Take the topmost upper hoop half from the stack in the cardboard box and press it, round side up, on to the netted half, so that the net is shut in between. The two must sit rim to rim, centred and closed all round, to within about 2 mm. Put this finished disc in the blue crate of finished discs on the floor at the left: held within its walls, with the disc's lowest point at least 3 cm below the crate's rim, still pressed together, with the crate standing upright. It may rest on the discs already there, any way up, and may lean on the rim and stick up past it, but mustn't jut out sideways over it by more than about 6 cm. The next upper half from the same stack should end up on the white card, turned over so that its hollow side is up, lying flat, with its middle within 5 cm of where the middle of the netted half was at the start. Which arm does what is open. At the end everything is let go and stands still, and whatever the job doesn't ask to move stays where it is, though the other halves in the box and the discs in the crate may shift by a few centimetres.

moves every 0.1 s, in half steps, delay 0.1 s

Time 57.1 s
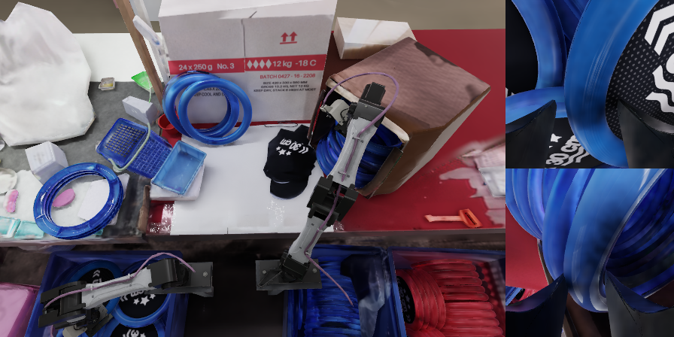C561 R596690384521589541566456561035 L340838252479597485425494566062

R498494500 L494496495
R498494500 L494496497
R498494500 L494496497
R498494500 L494496497
R498494500 L494496495
R498494502 L494496497
R498494502 L494496497
R500496502 L494496497
R500496502 L494496497
R500496502 L494496497
L494498497
L494498497
R500496502 L494498497
R500496502 L494498497
R500496502 L494498497
R496488502 L494484499
R492480501500502498490 L494470501
R486470497502504498490 L495442506
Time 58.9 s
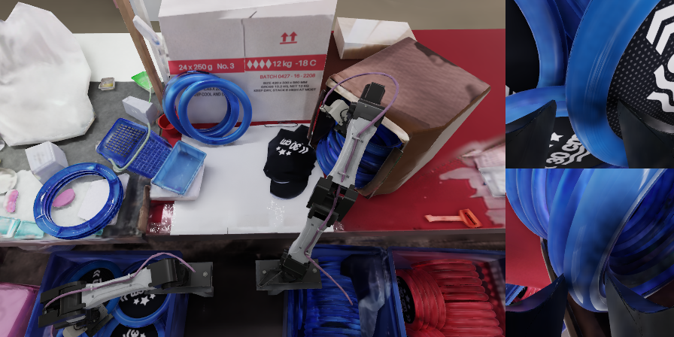C561 R594689383520589540567458561035 L341838251480597485425495566062

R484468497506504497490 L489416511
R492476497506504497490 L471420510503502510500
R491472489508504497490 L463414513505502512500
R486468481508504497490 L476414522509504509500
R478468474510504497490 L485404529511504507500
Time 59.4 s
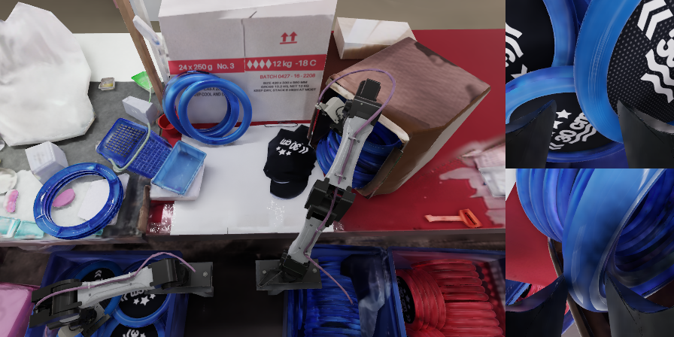C561 R590685382519589541567458561035 L343826251483597483425498566062

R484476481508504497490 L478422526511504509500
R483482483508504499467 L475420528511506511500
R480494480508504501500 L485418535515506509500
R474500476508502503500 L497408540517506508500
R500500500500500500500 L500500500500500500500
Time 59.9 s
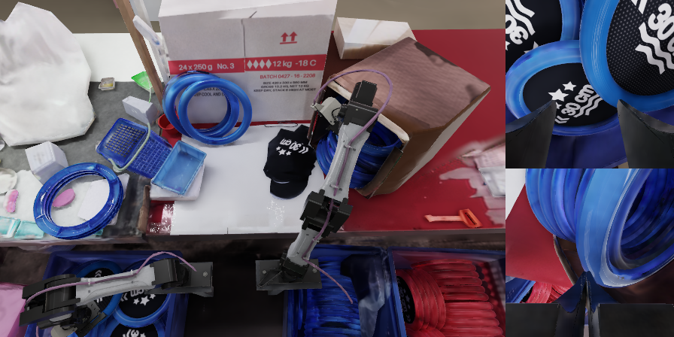C561 R583680376520586546567453558000 L347810253486598486425499566062

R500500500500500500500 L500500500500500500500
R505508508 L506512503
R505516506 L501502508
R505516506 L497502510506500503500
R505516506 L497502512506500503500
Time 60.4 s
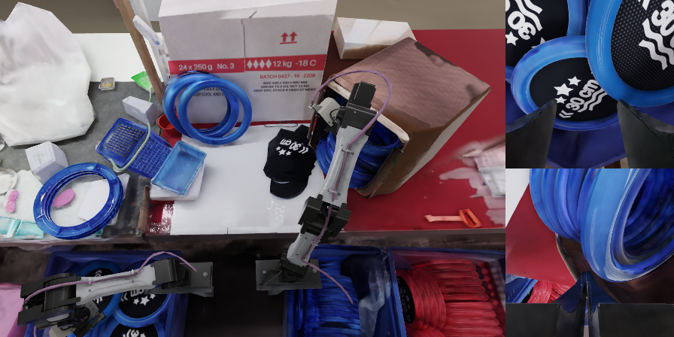C561 R582678375521586547567452558000 L347809252488598483425502566062

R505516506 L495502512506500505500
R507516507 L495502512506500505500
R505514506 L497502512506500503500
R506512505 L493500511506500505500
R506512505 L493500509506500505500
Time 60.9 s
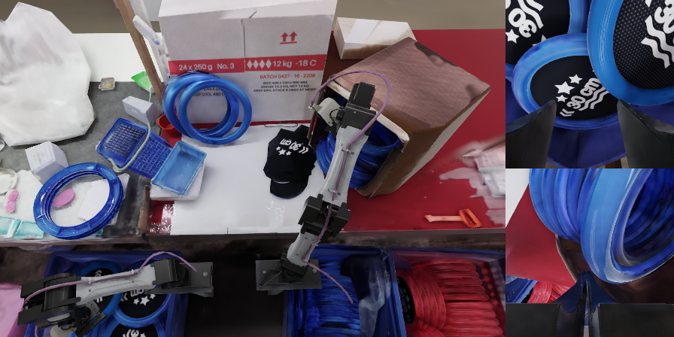C561 R582679376520586547567453558000 L348810253488598484425502566062

R504510502 L493500507
R504508502 L494500503
R504506502 L496498502
R504506502
hold
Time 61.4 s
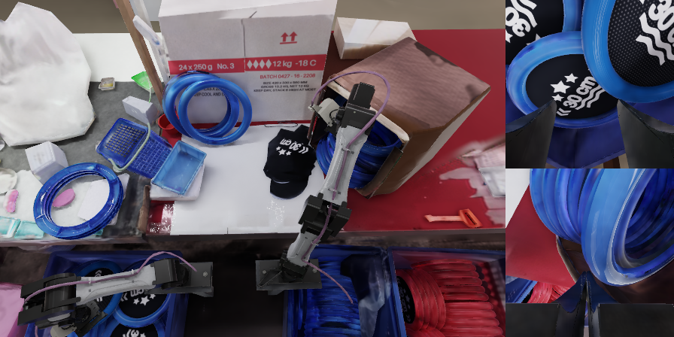C561 R583680376520586546567453558000 L347810254487598486425499567062

hold
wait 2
R506504505498500500540
R509508509494500501540
R509506509494500501540
R511502511494500499521
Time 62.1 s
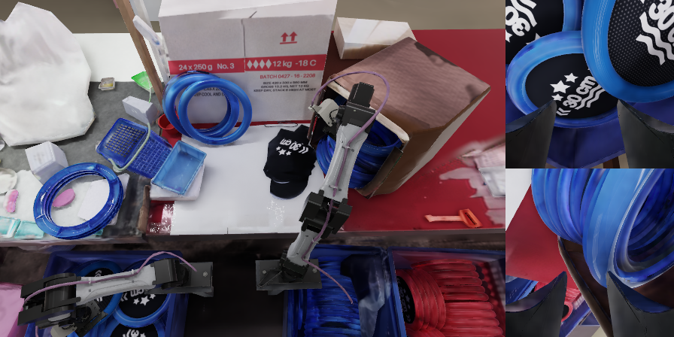C561 R583683378519588543567457560045 L347810254487598486425499566062

R511494507496498498514
R513492507
R513496507496498498500
R516498505494500497500
R515500507494500497500
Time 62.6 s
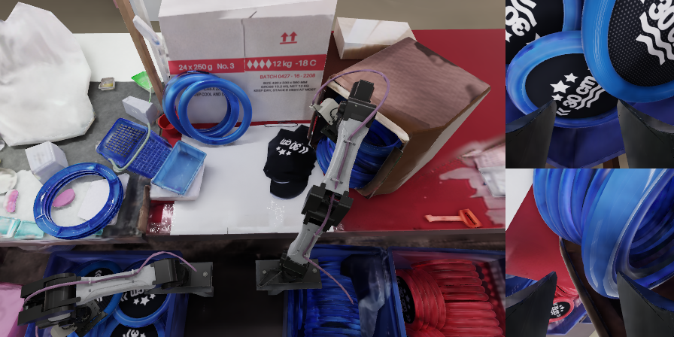C561 R584684379518590540568459561059 L347810254487598486425499566062

R514496505
R512490501
R508486497
R508486495
R506486495
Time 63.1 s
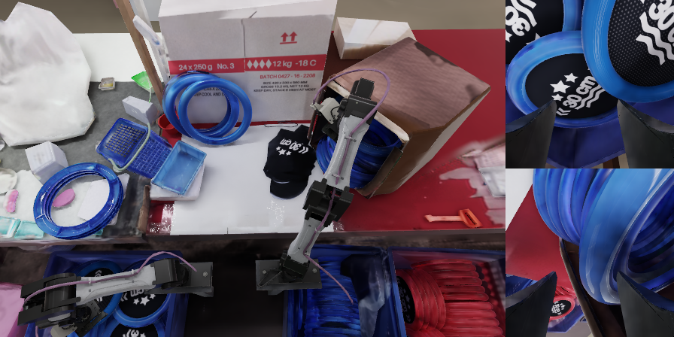C561 R585686381517591538568461562059 L347810254487598486425499566062

R506486495
R506488497
R504490498
R502494498
hold
hold
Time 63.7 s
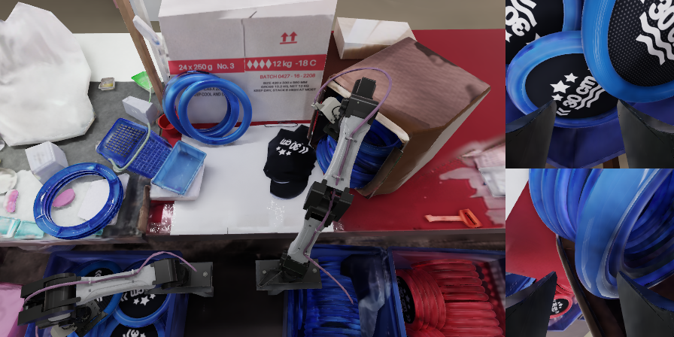C561 R586684380518591538567460562059 L347810254487598486425499566062

hold
R506508505
R509512507
R513518509502498500500
R511518511
R505526506
R499526506
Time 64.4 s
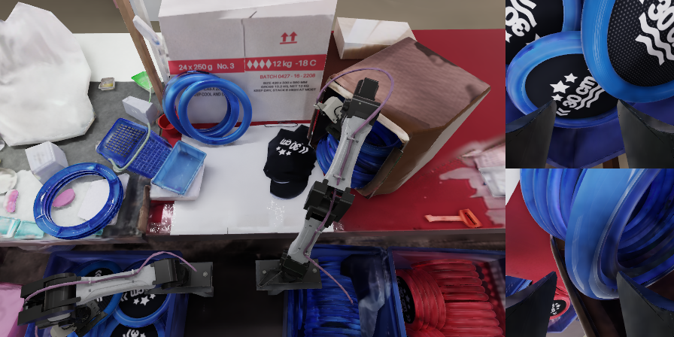C561 R589684381520589540566458562059 L347810254487598486425499566062

R499530508
R499532508
R499528506
R498524502
R498520502
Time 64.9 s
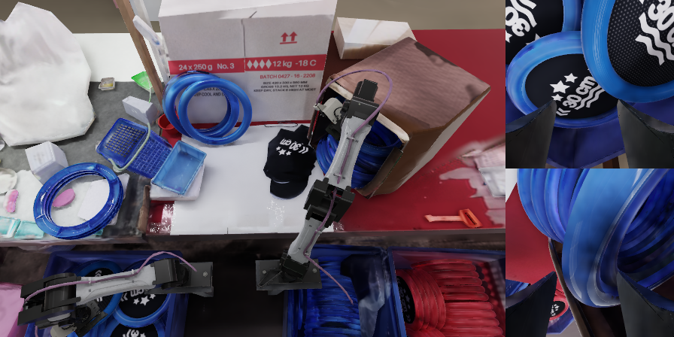C561 R589687383520590540566458562059 L347810254487598486425499566062

R496518500
R496516502
R496516500
R496510500
R496504500
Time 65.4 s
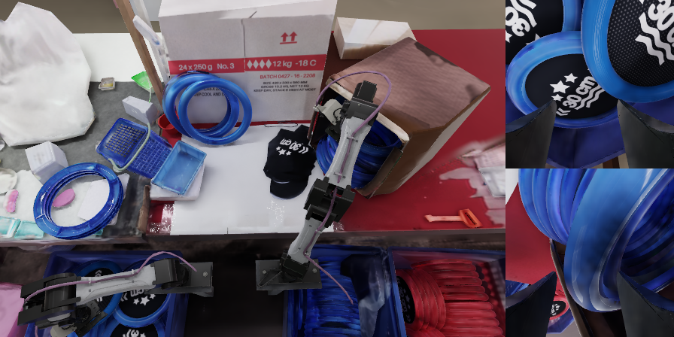C561 R589689383519590539566459562059 L347810254487598486425499566062

hold
hold
R498498500502500502460
R498498500500500500460
R498498498500500500460
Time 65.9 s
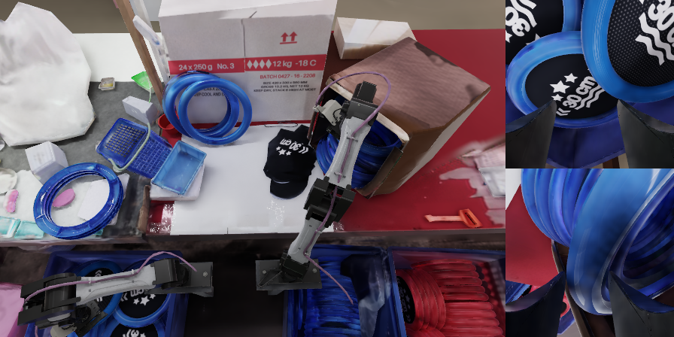C561 R589689383518590539567460563036 L347810254487598486425499566062

R496498498500500500464
R496498498500500500464
R496496498500500500464
R496498498
R496496498
R496498498
R498498496
R498498496
R498498498
hold
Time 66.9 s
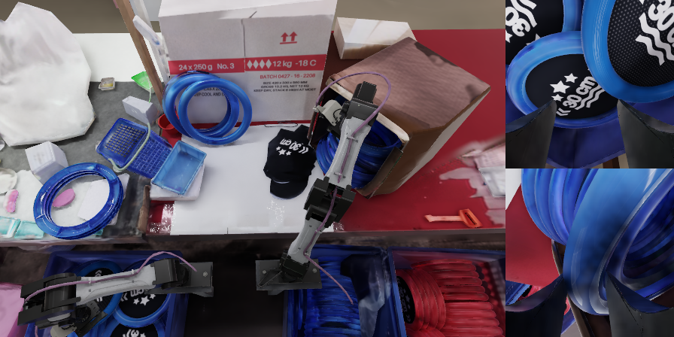C561 R589689383518590539567460563036 L347810254487598486425499566062

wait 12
R498490498
R496484498
R492474495
R488466497506502499490
R482462494508502497490
R475456490512502497490
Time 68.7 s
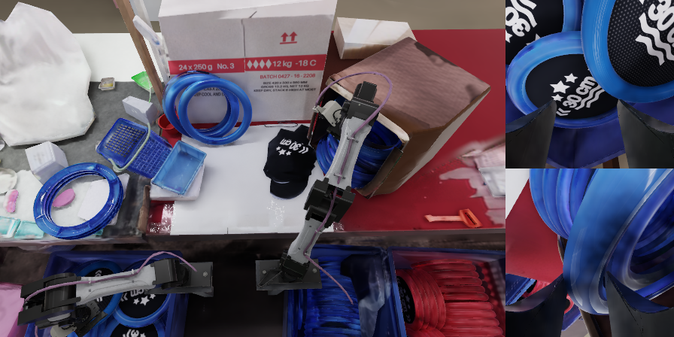C561 R587688379517592536568462563036 L347810254487598486425499566062

R478460494510500495490
R486474497508500497490
R494492503
R497504508
R497502510
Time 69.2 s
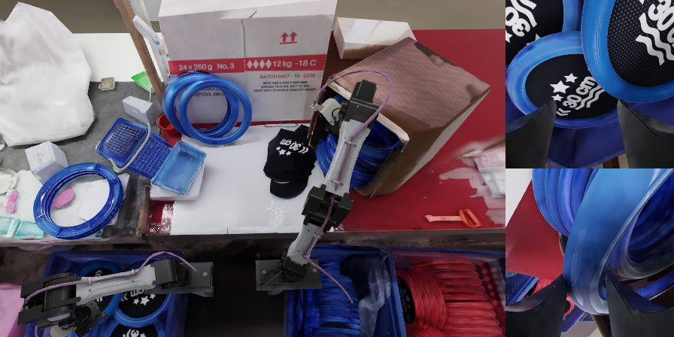C561 R585683378518590540568459561036 L347810254487598486425499566062

R499500510
R499500508
R501500508
R501500506
R501502506
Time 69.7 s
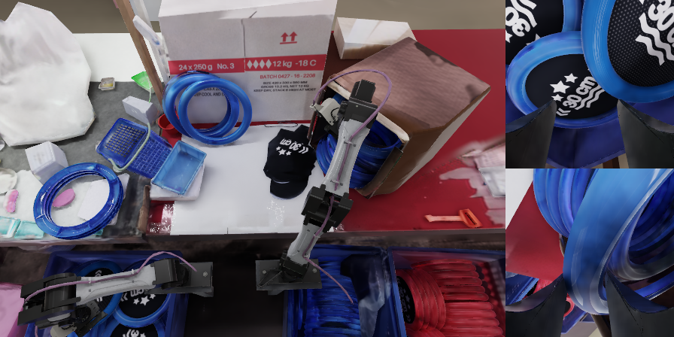C561 R584683378518589541568459561036 L347810254487598486425499566062

R502502504
R502502502
hold
hold
hold
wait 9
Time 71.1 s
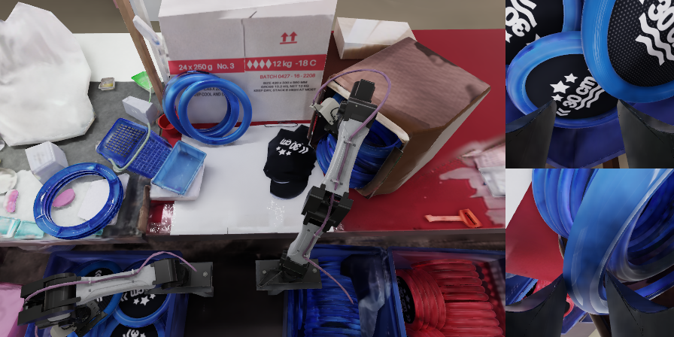C561 R584683379518589541568458561036 L347809254487598486425499566062

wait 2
R493494493502500500490 L502482504502502500500
R485488487504500500490 L505462510504502500500
R476486478508498503490 L509438517508504501500
R467482465510498503490 L510422525512506503500
R461470459514498503490 L515418531514506503500
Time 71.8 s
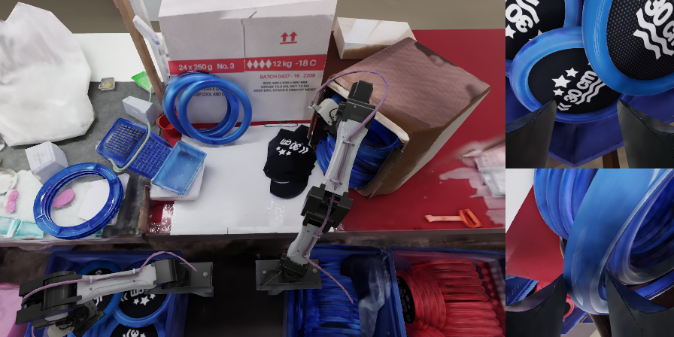C561 R583684378518589541568458561036 L348801254485598486425498566062

R467468465514498503490 L516442529514506501500
R465474465512498505490 L519446534514508499500
R461486463512496505490 L529444539516510499500
R453490458511496507490 L534430543516510499500
R459486464511496507490 L519444536514510503500
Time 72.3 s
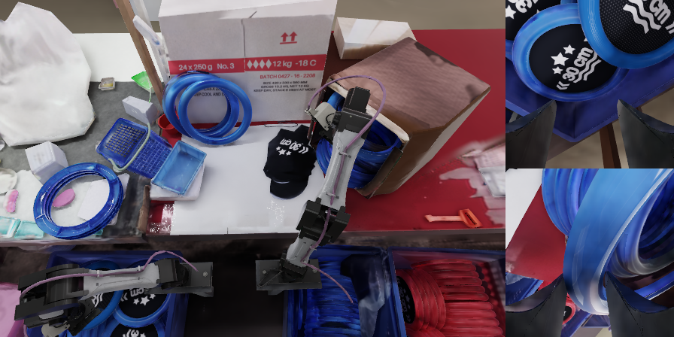C561 R578681373518587546567455558036 L352788258484598492426494567062

R459484464512496505490 L515444539514512505500
R457490462510494505490 L520442548516514503500
R452494456507494507490 L523432554516514503500
R463492465510496505490 L510446543514512505500
R463492465510494505490 L508446545513514509500
